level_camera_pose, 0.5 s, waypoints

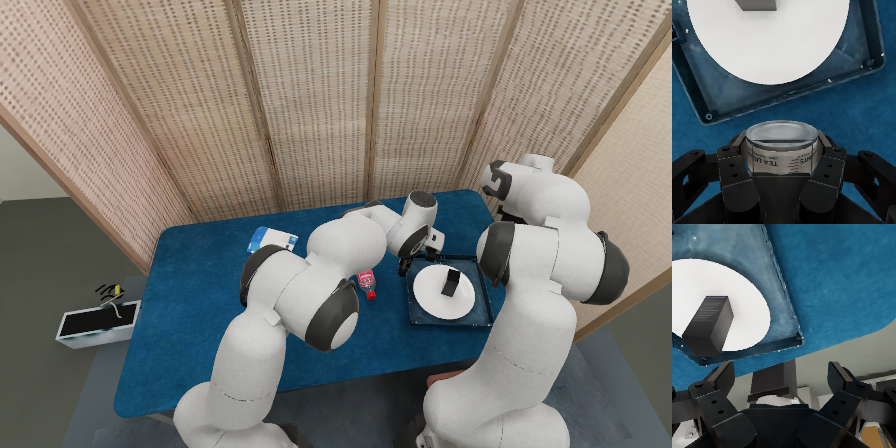R 487 914 563, -19 84 -51, 93 -1 -36, 85. L 199 967 580, -1 100 0, -37 -1 -93, 56. Camera 1099, -2 79 62, 100 3 0
R622728391481584449593499464085 L550742395499600500463499407056

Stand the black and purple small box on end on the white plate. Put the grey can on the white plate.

R630735386486591462594501466085 L573756390499600499466499406042
